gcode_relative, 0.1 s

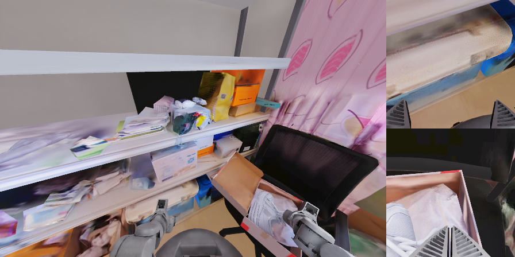R 306 -507 192, 44 -52 -73, -76 -65 0, 3. L 328 169 153, 53 0 -85, -1 -100 0, 119. Base. Camera 43 26 891, 86 0 -50, 0 -100 0

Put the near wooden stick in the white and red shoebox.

T1 G91 G1 X0.1 Y1.2 Z-4.4 A-0.2 B-0.1 C-0.1 S0.0
